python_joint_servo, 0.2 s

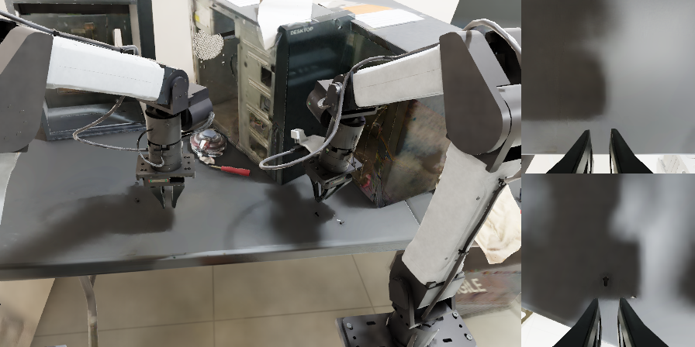R joints 13 92 59 -51 -2 -13, 282 -240 62, 9 6 -99, 44 -90 -1, 16. L joints -40 118 91 -67 0 -43, 286 69 59, -5 3 -100, 4 -100 -4, 16. Camera -259 -1 553, 77 -15 -62, -14 -99 7
right.servo_j([0.224, 1.607, 1.029, -0.896, -0.036, -0.223])
right.gripper.move(0.016)
left.servo_j([-0.701, 2.056, 1.597, -1.171, 0.004, -0.745])
left.gripper.move(0.016)

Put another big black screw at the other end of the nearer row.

right.servo_j([0.224, 1.601, 1.016, -0.892, -0.037, -0.224])
right.gripper.move(0.015)
left.servo_j([-0.572, 2.048, 1.648, -1.196, 0.001, -0.906])
